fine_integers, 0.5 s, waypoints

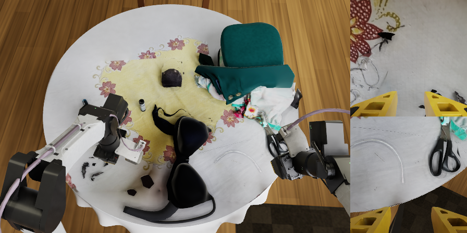R 286 -263 153, 36 18 -92, 43 -90 0, 38. L 319 231 42, -2 1 -100, -97 24 3, 25. Camera 32 34 904, 45 1 -90, 5 -100 1
28565,-26308,15325,-29108,-6652,-6114,3849,31934,23076,4235,19283,-24616,-342,2475

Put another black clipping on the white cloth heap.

28576,-26321,15334,-29124,-6640,-6141,3860,32923,17607,5272,16953,-26435,4,2848
